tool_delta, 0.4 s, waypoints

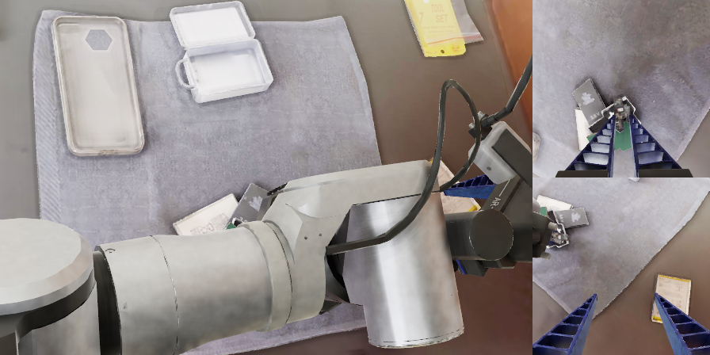R 415 629 258, -40 87 30, 61 0 79, 74. L 248 685 215, 6 96 28, 55 21 -81, 20. Camera 711, 30 87 38, 94 -33 0

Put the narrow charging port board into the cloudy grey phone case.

R500500500500500500501 L507476456502501480480
